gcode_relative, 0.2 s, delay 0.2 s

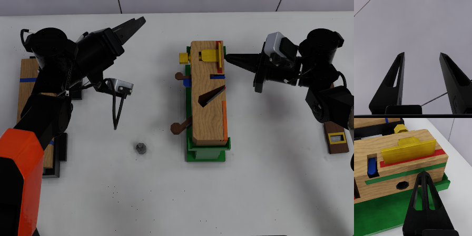R 452 -60 143, 30 94 -16, 95 -30 0, 0. L 482 130 238, 66 -74 -13, 38 47 -80, 41. Camera 75 57 913, 30 0 -95, -2 -100 0

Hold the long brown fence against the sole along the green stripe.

T2 G91 G1 X-23.3 Y-3.8 Z-8.1 A4.7 B2.3 C4.1 S42.0
